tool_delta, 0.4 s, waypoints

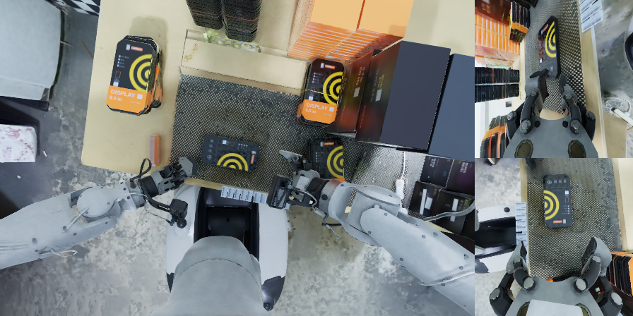R 102 632 -108, -67 71 22, 25 -6 97, 111. L -123 677 -106, 82 48 32, -18 73 -66, 19. Camera 717, 0 99 -11, 100 0 0

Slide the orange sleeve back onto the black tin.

R517500526501498499501 L508473467476498521521
